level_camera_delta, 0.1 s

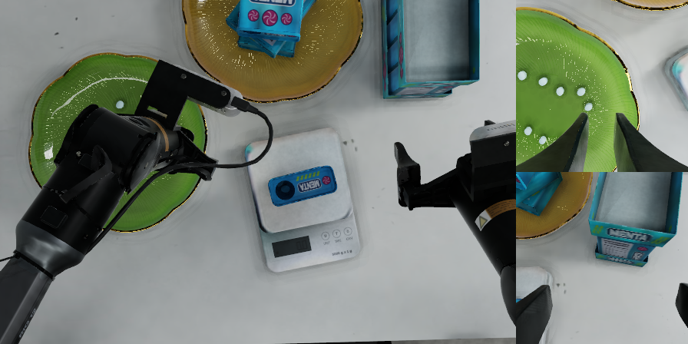R 202 650 36, -15 78 61, 97 1 24, 99. L -126 695 40, 4 100 7, 91 -1 -40, 19. Camera 805, -2 100 0, 100 2 0

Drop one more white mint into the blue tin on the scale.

R500500500500500500501 L481533504494492503501
